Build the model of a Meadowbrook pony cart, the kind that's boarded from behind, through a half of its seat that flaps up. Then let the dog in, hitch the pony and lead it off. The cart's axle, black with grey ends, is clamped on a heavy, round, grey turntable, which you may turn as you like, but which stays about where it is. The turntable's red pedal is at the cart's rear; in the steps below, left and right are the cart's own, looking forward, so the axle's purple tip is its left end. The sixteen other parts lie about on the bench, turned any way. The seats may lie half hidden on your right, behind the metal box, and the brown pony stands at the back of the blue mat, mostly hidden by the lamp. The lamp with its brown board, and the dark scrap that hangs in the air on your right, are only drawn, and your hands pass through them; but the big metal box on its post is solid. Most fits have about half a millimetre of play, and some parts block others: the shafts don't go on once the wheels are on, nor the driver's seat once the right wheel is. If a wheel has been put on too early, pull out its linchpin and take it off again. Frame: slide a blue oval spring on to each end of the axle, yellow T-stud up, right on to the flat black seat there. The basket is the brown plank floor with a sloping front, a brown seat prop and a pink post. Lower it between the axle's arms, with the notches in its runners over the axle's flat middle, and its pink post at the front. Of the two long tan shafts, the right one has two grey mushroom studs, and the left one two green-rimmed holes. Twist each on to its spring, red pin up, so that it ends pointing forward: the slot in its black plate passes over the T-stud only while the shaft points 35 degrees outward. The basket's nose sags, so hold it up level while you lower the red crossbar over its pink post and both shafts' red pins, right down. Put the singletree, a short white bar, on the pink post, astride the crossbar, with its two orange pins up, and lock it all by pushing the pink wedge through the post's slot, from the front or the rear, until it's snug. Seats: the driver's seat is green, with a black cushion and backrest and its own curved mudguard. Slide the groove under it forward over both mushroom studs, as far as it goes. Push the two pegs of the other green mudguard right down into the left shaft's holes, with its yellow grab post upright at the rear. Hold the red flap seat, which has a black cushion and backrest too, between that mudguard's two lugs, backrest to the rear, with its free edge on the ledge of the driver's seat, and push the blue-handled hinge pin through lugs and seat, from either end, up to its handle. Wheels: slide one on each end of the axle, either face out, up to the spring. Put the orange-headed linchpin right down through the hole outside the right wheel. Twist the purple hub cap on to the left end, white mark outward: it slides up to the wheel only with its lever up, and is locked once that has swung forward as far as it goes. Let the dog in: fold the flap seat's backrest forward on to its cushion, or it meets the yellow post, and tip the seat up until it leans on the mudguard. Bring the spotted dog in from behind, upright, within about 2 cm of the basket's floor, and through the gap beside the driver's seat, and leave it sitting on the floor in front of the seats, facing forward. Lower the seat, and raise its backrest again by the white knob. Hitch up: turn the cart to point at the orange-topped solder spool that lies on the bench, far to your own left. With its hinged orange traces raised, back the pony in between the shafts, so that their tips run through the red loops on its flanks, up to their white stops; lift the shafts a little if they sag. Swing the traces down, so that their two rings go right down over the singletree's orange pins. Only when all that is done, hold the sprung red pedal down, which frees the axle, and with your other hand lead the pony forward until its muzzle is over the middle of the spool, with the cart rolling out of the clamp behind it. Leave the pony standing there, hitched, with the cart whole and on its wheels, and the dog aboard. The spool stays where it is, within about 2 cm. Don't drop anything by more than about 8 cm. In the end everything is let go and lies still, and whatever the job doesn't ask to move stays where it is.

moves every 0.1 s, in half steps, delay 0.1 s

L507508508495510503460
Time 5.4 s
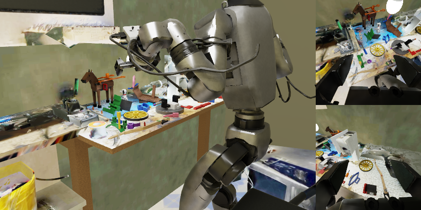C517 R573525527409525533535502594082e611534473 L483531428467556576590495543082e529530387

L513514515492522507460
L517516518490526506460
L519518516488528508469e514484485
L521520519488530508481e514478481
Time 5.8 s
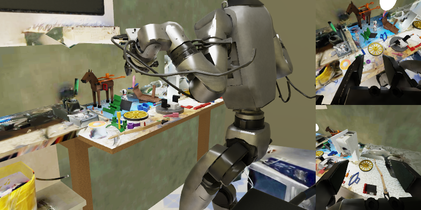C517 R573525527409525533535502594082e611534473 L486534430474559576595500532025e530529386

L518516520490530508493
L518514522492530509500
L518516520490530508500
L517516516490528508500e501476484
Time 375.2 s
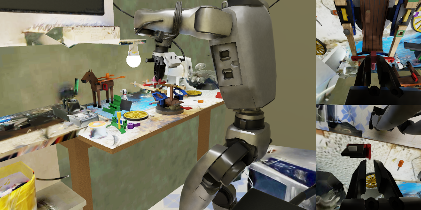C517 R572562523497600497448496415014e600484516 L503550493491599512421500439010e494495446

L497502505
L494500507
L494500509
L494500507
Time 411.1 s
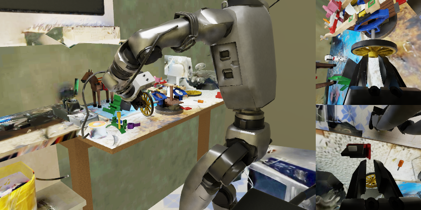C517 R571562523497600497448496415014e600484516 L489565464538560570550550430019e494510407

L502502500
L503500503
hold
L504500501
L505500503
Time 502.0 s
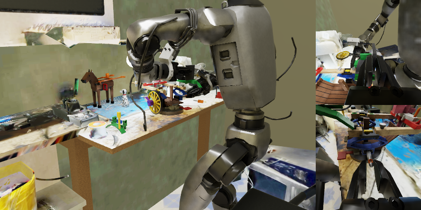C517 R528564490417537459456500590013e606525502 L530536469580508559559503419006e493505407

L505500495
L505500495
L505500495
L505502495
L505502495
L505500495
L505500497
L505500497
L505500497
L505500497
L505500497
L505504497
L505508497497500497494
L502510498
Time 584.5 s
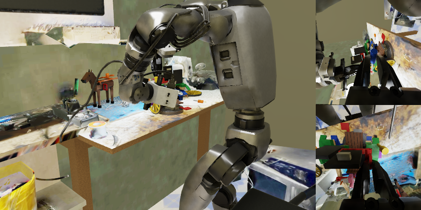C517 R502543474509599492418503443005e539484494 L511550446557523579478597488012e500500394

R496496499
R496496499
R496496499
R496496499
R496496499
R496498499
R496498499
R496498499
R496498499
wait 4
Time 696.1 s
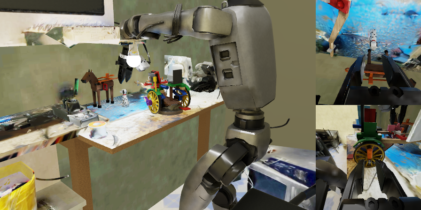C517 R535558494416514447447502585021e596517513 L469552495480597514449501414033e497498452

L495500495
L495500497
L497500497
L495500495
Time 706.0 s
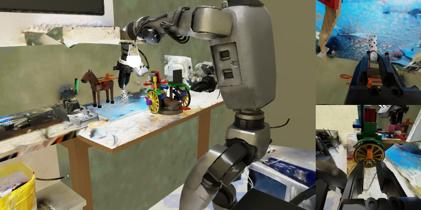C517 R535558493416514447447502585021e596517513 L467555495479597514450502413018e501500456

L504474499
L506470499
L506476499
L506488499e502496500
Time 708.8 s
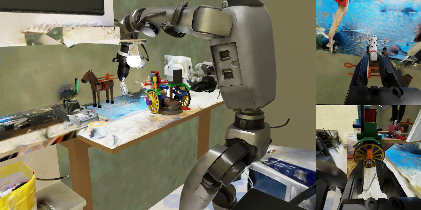C517 R535558493416514447447502585021e596517513 L467549494479597513450501413018e498495454

L504504501e513516517
L505502503e515516517
L504502501e511514515
L504504501e511514515
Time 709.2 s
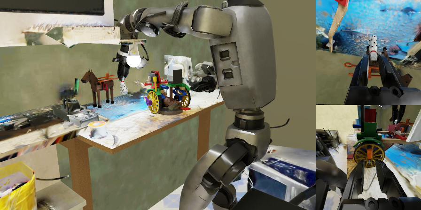C517 R535558493416514447447502585021e596517513 L467549495479597514450502413018e499495454

L504504499e511514515
L502506498e511514515
L504506499e511514515
L504506499e511514515
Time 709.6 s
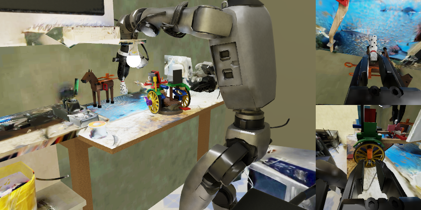C517 R535558493416514447447502585021e596517513 L467549494478597513450501413018e499495454

L504506499e511514515
L506504501e511514515
L505502503e513514515
L505500503e513514515
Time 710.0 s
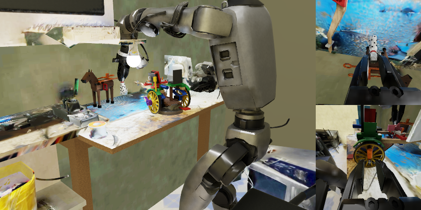C517 R535558493416514447447502585021e596517513 L467550494479597513450501413018e499495454

L503502503e513514515
L504502501e513514515
Le511514515
L502504498e511514515
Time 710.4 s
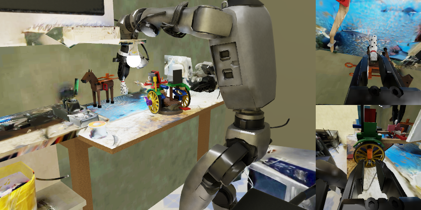C517 R535558493416514447447502585021e596517513 L467549495479597514450502413018e499495454

Le513516517
Le513514517
L504504501e513514515
L504506499e511514515
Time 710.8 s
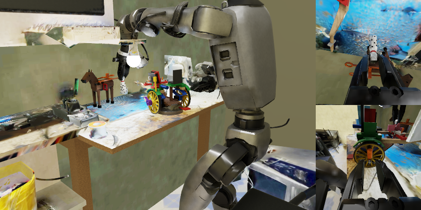C517 R535558493416514447447502585021e596517513 L467549495479597514450501413018e499495454

L504504499e511514515
L504504499e511514515
L504504501e511514515
L504504501e513514515
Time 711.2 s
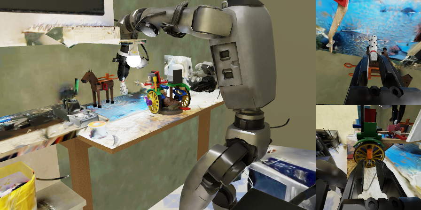C517 R535558493416514447447502585021e596517513 L467549494479597513450501413018e499495454

L504502501e513514515
L504504499e512514513
L504502501e511514515
L505500503e513516517
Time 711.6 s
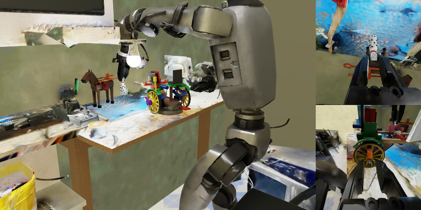C517 R535558493416514447447502585021e596517513 L467550494479597513450501413018e498495454

L503500503e513514517
L504502501e513514515
L504504499e513516517
L504504501e513516515
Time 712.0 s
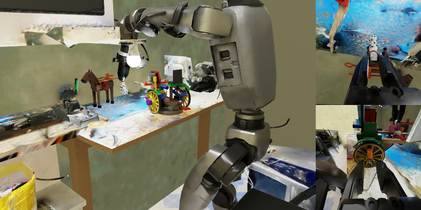C517 R535558493416514447447502585021e596517513 L467549494479597514450501413018e499495454

L504504501e513516517
L503502503e515516517
L504504499e513516515
L502504498e513516515
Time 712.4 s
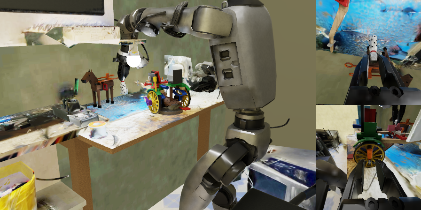C517 R535558493416514447447502585021e596517513 L467549495479597514450501413018e499495454

L504504499e513516515
L504504499e513516517
L504506499e513516517
L504506499e515516517
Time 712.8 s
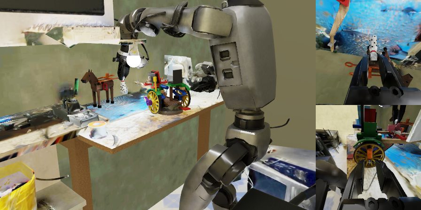C517 R535558493416514447447502585021e596517513 L467549495479597514450502413018e498495453

L504506499e515516517
L504506501e515516517
L503502503e515516517
L503500503e513516517
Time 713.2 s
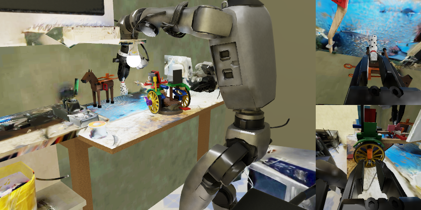C517 R535558493416514447447502585021e596517513 L467549494479597513450501413018e498495454

L504502499e511514515
L504506499e511514515
L504506499e513516517
Le515516517
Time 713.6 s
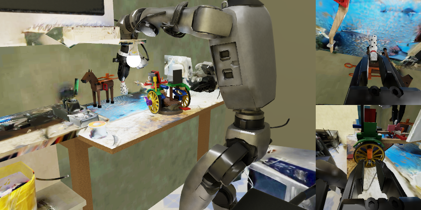C517 R535558493416514447447502585021e596517513 L467550494479597513450501413018e498495453

L503500503e513516517
L506490499
L509478498500504500490
L513472495
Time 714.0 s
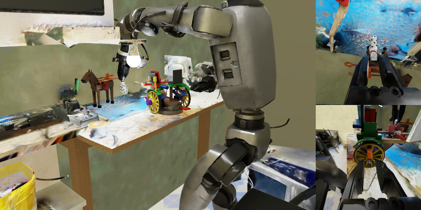C517 R535558493416514447447502585021e596517513 L467547493478597513451501413018e498493452

L519472498498506498490
L519472498499504496490
L516484501501504496490
L516482501501504496490
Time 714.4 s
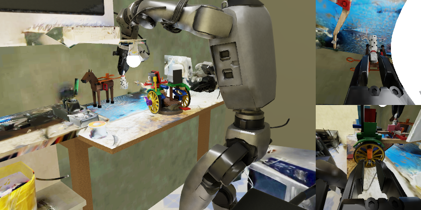C517 R535558493416514447447502585021e596517513 L468543493478597513449500414018e496489450

L516478499501506496490
L516470499501506496490
L519470498501506496490
L519470498501506496490
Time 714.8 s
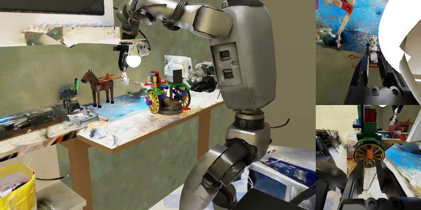C517 R535558493416514447447502585021e596517513 L469538492479597513448501415018e496486447

L516480499
L518482500501504496490
L521478498501506496490
L523472499503506497490
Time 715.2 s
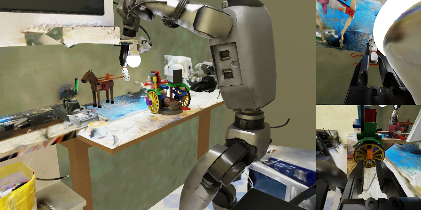C517 R535558493416514447447502585021e596517513 L471534490480597514447501415018e496483445

L523472497501506496490
L525472497501506496490
L520482500501506496490
L523484499501508496490
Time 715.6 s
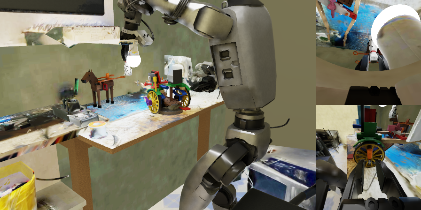C517 R535558493416514447447502585021e596517513 L473529489481597514445501416018e496479443

L525482497501508496490
L530476494501508496490
L534478495501508496490
L534480495501508496490
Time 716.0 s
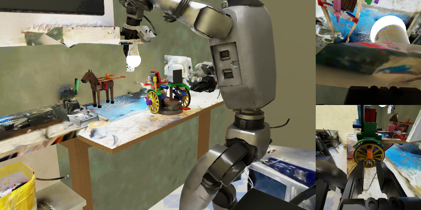C517 R535558493416514447447502585021e596517513 L476525487482597515443502418018e496477440

L525488497501508496490
L527490498501508496490
L530488494500508498490
L537484492500510498490
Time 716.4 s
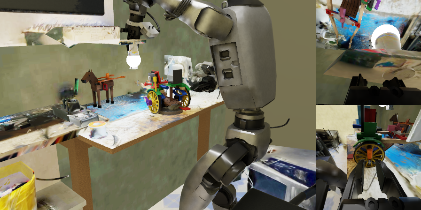C517 R535558493416514447447502585021e596517513 L479522486483597516441503419018e496474437

L537488492501510496490
L537488492501510496490
L528494496501506496490
L530494494498508498490
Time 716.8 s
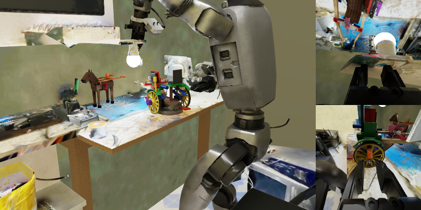C517 R535558493416514447447502585021e596517513 L484520484484597517438504422018e497472433

L532492493498508498490
L537488490501510496490
L537490490501510496490
L537490490499510496490
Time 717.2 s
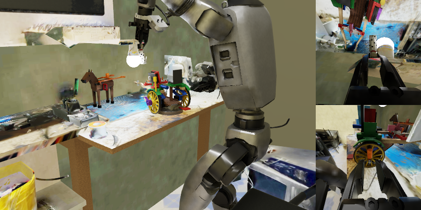C517 R535558493416514447447502585021e596517513 L488518482486597518436504424018e497470431

L528494494498508498490
L528496492498508498490
L531498490500510498490
L537496488501512496490
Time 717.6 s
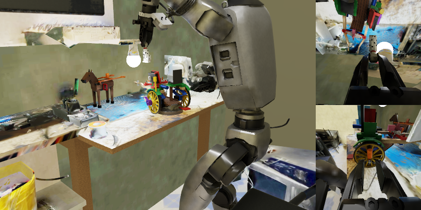C517 R535558493416514447447502585021e596517513 L491516480487598518434504425018e498469428

L540496486501512496490
L540496486499512496490
L530498492498510498490
L528502492498510498490
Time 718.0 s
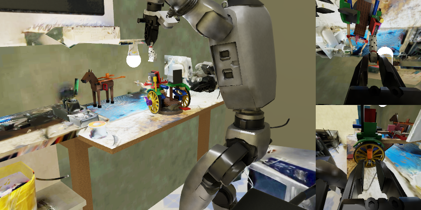C517 R535558493416514447447502585021e596517513 L496515478489598519430506428018e498468425

L531502490500510498490e494508489
L538502486501512496490
L540502486501514496490
L540504484501514496490
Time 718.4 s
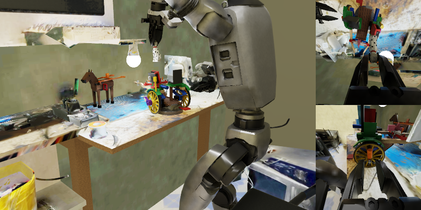C517 R535558493416514447447502585020e596517513 L501515475491598519427507432018e498468422

L529502490500512498490
L528506492500512498490
L529510490500512498490
L534512487500514498490
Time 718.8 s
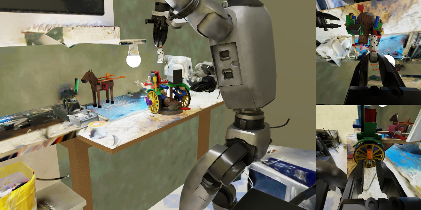C517 R535558493416514447447502585020e596517513 L505516472493598519424508435018e498469420

L534514485500514498490
L534514485500514498490
L529520488500512498490
L525524489500512500490
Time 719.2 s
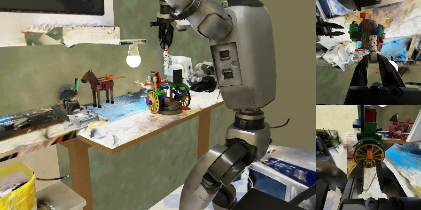C517 R535558493416514447447502585020e596517513 L510518470497598520421510440018e498469418

L523530491500510500490
L523532489500510500490
L518528492500508500490
L514528493500508500490
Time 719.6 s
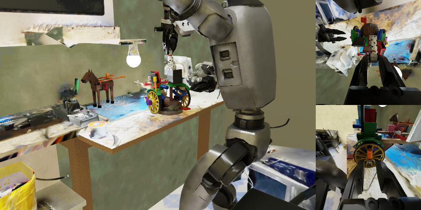C517 R535558493416514447447502585020e596517513 L513522468497598521418510443018e498470417

L511530494498506500490
L509530496498506500490
L509528496498506500490
L509526496500506500490
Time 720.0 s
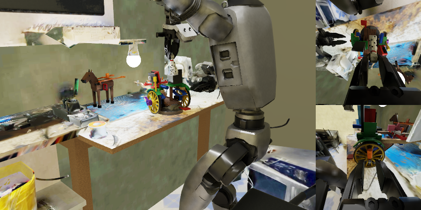C517 R535558493416514447447502585020e596517513 L514526467498598521418510444018e497471417

L509526496498506500490
L507522495
L507520497
L507518497
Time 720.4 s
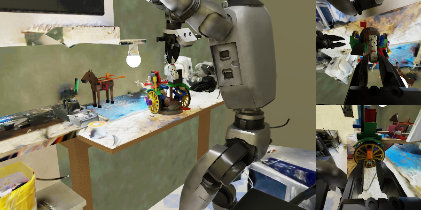C517 R535558493416514447447502585020e596517513 L514529467498598521417510445018e496472418

L507518497
L507516495500506500490
L509516496500506500490
L509516496500506500490
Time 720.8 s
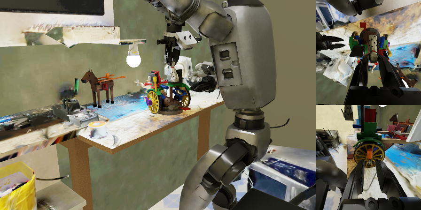C517 R535558493416514447447502585020e596517513 L515532467498598521417510446018e496473418

L507514497
L507514497
L507514497
L509514496
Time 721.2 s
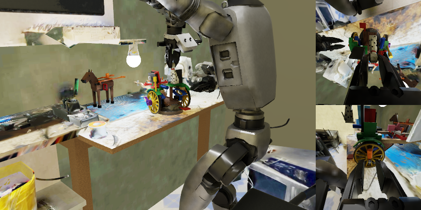C517 R535558493416514447447502585020e596517513 L515533467498598522417510446018e495473418

L509512496498506498490
L509512496498506498490
L507514495498506498490
L507514497
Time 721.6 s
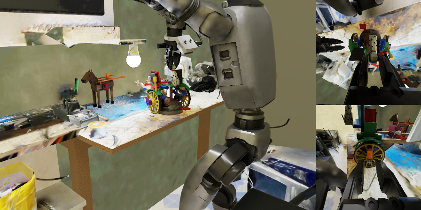C517 R535558493416514447447502585020e596517513 L515535466499598522416511446018e495474418

L507512497
L509512498
L509510496
L509508496
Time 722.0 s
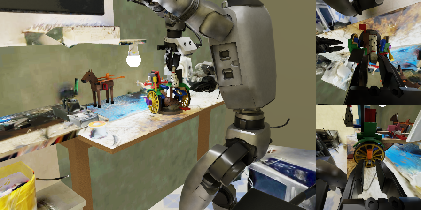C517 R535558493416514447447502585020e596517513 L515536466499598522416511447018e495474419

L507506495
L507506497
L507506497
L509506498
L507506497
L507506497
L507504497
L507504497
L507504495
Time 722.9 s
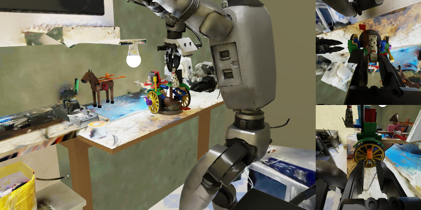C517 R535558493416514447447502585020e596517513 L515536466499598522416511447018e495475419

L507504497
L507504497
L507504497
L507514497
L506524499
L506530499
L506528499
L506524499502504500490
